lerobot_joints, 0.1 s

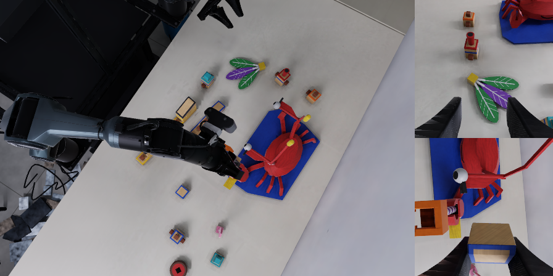R joints 28 107 -102 2 56 -62, 445 -88 268, 51 24 -82, 86 -11 51, 31. L joints -5 38 -26 -7 31 7, 232 279 204, 77 -7 -64, -11 -99 -1, 42. Camera 453 -195 964, -12 18 -98, 84 55 0
{"right_j1.pos": 27.8, "right_j2.pos": 107.0, "right_j3.pos": -101.6, "right_j4.pos": 1.7, "right_j5.pos": 55.7, "right_j6.pos": -62.1, "right_grip.pos": 31, "left_j1.pos": -5.0, "left_j2.pos": 38.1, "left_j3.pos": -25.9, "left_j4.pos": -6.7, "left_j5.pos": 30.9, "left_j6.pos": 7.5, "left_grip.pos": 43}

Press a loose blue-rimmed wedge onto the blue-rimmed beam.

{"right_j1.pos": 31.5, "right_j2.pos": 111.8, "right_j3.pos": -110.0, "right_j4.pos": 2.0, "right_j5.pos": 59.4, "right_j6.pos": -56.2, "right_grip.pos": 0, "left_j1.pos": -5.0, "left_j2.pos": 38.1, "left_j3.pos": -25.9, "left_j4.pos": -6.7, "left_j5.pos": 30.9, "left_j6.pos": 7.5, "left_grip.pos": 44}
